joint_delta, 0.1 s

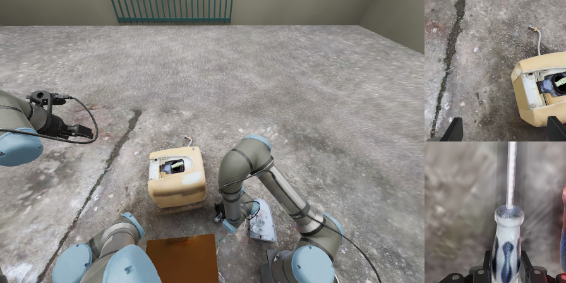R joints -44 -155 -128 14 112 92, 305 -117 20, -25 26 -93, -71 -70 0, 31. L joints -45 -54 -111 -86 71 40, 375 447 706, 46 -2 -89, 2 -100 4, 87. Camera -57 -34 1191, 66 -2 -75, 0 -100 3

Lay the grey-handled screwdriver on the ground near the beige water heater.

R498505492501499498469
